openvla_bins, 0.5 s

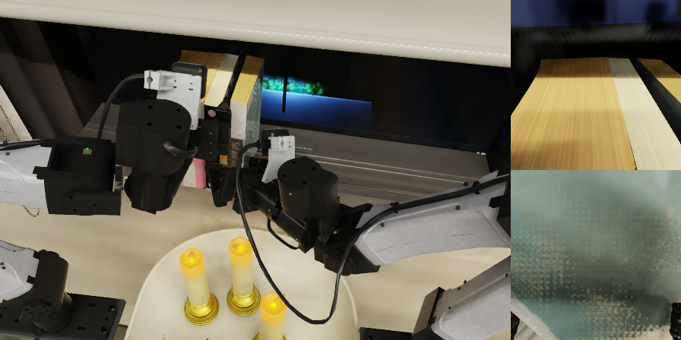R -38 -7 662, -63 -47 62, 73 -8 68, 94. L -85 -102 582, 18 -67 72, 98 17 -9, 80. Camera 683, 0 -66 -75

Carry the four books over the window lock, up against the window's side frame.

98 125 136 126 128 125 254 100 123 135 130 130 130 128
